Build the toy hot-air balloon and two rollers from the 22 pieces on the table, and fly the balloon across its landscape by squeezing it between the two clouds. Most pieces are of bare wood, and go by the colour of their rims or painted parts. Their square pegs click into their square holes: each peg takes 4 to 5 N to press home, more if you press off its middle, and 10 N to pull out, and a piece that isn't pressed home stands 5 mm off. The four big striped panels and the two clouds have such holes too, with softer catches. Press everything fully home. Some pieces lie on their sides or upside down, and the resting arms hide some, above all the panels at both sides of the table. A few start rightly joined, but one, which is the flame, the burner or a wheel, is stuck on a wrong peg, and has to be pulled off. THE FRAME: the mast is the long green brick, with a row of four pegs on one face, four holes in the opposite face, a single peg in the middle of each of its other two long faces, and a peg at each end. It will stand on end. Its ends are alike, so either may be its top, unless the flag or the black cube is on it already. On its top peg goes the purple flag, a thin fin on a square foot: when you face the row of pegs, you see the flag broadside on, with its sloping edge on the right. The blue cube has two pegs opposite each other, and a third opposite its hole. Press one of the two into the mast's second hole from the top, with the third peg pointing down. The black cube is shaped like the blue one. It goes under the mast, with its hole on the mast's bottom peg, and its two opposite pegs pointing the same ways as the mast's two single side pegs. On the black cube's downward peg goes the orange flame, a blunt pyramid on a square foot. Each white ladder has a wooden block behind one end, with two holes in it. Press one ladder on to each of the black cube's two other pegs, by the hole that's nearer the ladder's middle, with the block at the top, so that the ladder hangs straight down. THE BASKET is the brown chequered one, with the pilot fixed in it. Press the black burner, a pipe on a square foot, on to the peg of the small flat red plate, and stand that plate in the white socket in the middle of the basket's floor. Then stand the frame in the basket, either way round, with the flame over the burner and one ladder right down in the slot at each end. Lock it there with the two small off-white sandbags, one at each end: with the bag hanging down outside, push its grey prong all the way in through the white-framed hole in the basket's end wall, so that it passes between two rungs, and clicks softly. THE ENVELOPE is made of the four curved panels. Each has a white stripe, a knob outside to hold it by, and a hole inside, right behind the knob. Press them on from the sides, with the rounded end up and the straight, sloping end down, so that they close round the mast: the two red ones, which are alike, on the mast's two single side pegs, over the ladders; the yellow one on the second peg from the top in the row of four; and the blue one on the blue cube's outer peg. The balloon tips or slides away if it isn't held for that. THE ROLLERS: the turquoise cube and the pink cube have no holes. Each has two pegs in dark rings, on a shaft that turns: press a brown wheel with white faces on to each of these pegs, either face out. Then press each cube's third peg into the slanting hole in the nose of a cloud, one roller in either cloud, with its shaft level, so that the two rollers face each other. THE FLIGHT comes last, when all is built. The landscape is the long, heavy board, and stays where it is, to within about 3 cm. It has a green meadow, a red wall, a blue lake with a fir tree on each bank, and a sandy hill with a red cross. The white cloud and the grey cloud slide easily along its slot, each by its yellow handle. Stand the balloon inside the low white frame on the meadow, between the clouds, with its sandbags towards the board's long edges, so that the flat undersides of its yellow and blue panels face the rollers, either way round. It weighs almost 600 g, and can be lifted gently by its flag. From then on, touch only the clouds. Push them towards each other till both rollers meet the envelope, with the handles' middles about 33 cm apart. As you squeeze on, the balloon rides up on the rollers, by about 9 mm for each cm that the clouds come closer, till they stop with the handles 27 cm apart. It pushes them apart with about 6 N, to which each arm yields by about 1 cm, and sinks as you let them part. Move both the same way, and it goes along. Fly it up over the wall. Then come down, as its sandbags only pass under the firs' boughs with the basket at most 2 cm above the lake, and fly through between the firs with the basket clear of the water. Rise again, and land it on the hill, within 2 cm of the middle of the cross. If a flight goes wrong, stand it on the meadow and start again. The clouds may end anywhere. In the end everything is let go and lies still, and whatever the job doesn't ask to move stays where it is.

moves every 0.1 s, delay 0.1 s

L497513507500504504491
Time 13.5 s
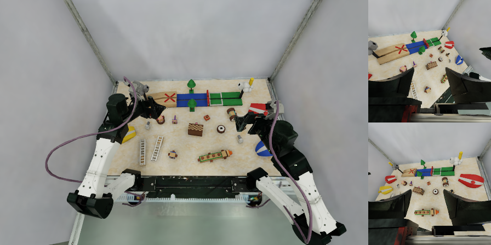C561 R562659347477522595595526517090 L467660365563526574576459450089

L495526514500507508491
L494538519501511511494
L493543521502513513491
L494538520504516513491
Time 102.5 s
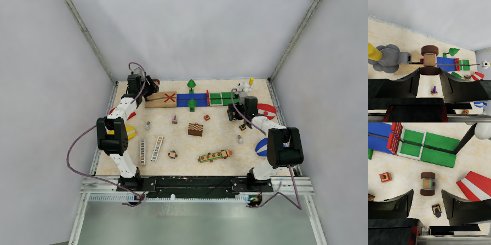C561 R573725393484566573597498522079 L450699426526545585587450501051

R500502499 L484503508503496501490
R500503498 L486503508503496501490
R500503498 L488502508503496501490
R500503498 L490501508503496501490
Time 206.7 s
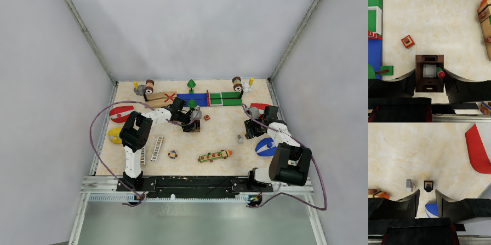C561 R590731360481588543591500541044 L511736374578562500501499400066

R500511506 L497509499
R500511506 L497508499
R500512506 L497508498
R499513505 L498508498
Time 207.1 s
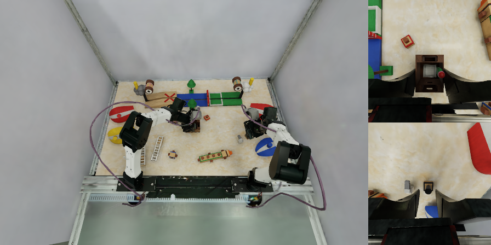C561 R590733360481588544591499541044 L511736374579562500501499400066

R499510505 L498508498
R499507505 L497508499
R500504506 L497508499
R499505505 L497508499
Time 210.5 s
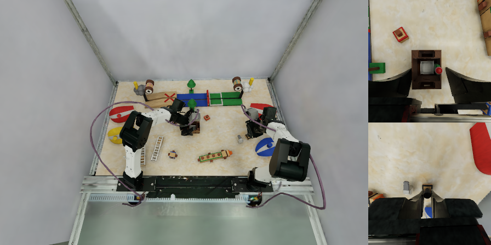C561 R590731361481588543591500541017 L505738372575566497501494400089

R484444509501499500490 L481446506505500496500
R471458512 L481444505506497496500
R464472514499499500490 L479446502506493498500
R465485514498500499490 L478449502506490499500
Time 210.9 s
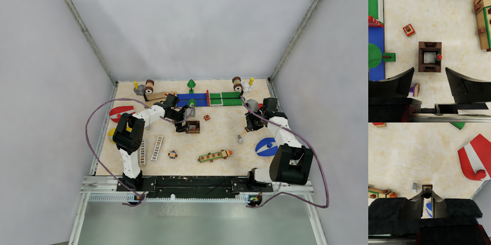C561 R582718366477586545589500546017 L499727374576565502504498400089

R467491517498502498490 L471458506506487501500
R469492522499503498490 L464470509505484503500
R470490524500503497490 L460481511503483504500
R469487528502503497490 L458485512503482505500
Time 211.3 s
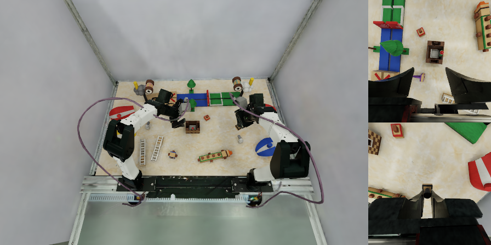C561 R570718370475588540587503549017 L491716378574565515515506401089

R468486531503503497490 L458484514504482504500
R468486531504503498490 L460481513505483504500
R467487530504503498490 L459479515506483504500
R467486531504503498490 L459479515506482504500
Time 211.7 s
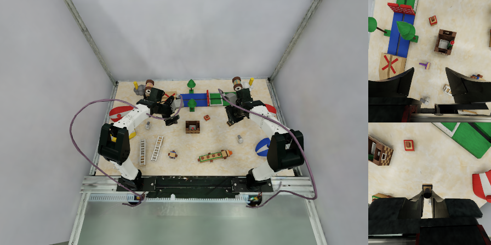C561 R558718376475589538586502551017 L480713383568567528529511405089

R467485531504503498490 L460480514505483503500
R466485532504503498490 L471485509504487502500
R466487530504503498490 L482489503502491501500
R467488527503503498490 L492492499501495500500
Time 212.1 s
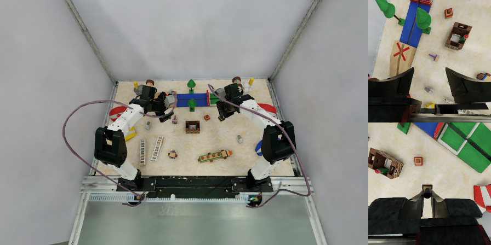C561 R546716385473588540585502553017 L471710388562568538539516409089

R467489525502502498490 L496492498501496500500
R466490525502502498490 L496492498501497499500
R468490525502502498490 L496492498502497499500
R477501519502502498490 L497491498502497499500
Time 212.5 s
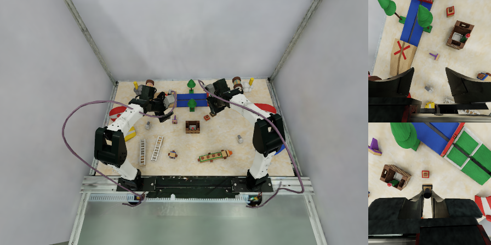C561 R533715392472587540584502554017 L471710387561569539539515409089

R487509513502502497490 L497491498502497499500
R495514509502503497490 L497491499502497499500
R497511510503503498490 L497490499502497499500
R498511509503503498490 L497491499502497499500
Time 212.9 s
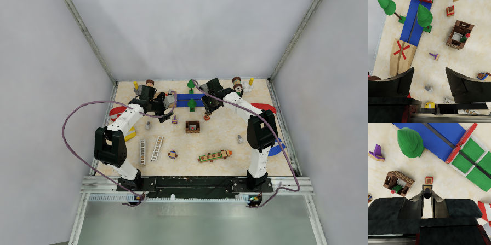C561 R529719395473588539584502554017 L471710387561569538540515409089

R500511507503502498490 L497491499502497499500
R501511505503502498490 L497491498502497499500
R502511504503502498490 L497491498502497499500
R502510505503502498490 L497491498502497499500
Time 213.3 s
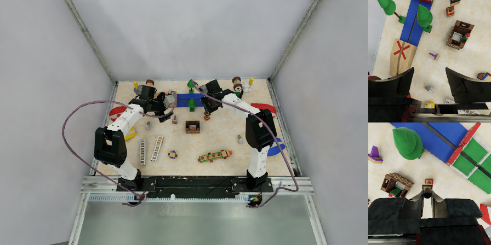C561 R529723395472588539584502554017 L471710387561569538540515409089

R501509506503502498490 L497490499502497499500
R501508506503502498490 L497491498502497499500
R502506505502502497490 L498491499502497499500
R502504504502502497490 L498493499
